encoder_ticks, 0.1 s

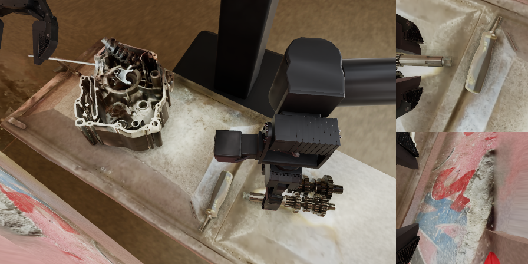R joints 24 -17 -31 -154 -8 73 39, 371 -330 239, 77 22 -60, 29 -96 1, 82. L joints -32 48 -65 -121 -40 83 -85, 331 237 64, -2 1 -100, -95 -31 1, 35. Camera 579 182 653, -46 -22 -86, -42 91 0
2317,1860,1692,298,1962,2873,2489,82,1682,2591,1312,673,1594,2991,1086,35

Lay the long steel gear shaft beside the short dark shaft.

2317,1860,1692,298,1962,2873,2489,82,1708,2657,1356,603,1591,2982,1065,43
